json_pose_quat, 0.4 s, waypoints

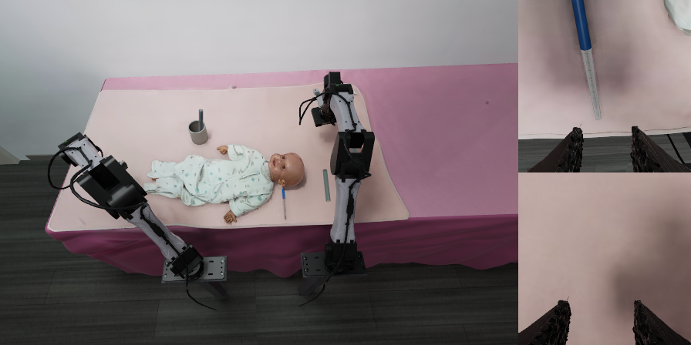R 537 -254 94, 33 -1 -95, 18 -98 7, 42. L 242 496 77, -18 -9 -98, 5 -100 8, 33. Camera -186 21 941, 51 -2 -86, -4 -100 0
{"right": {"position": [0.537, -0.254, 0.094], "rotation": [0.019, 0.982, 0.096, 0.164], "gripper": 0.042}, "left": {"position": [0.242, 0.496, 0.077], "rotation": [0.043, 0.995, 0.023, -0.092], "gripper": 0.033}}

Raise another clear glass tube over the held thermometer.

{"right": {"position": [0.493, -0.373, 0.094], "rotation": [-0.018, 0.994, 0.034, 0.101]}, "left": {"position": [0.266, 0.508, 0.097], "rotation": [0.001, 0.995, 0.020, -0.100], "gripper": 0.034}}
